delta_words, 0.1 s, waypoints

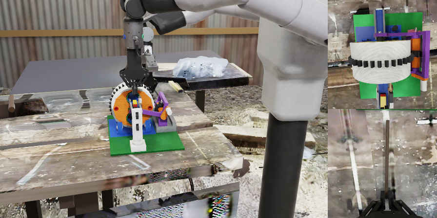R -68 506 1470, 3 99 -13, -98 0 -18, 5. L -90 358 1086, 0 100 0, 99 0 16, 0. Camera 531, 0 36 93, 100 0 0

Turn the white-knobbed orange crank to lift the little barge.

R down 4 away 2 tipaway 0 close 5 L up 1 near 1 tipleft 1
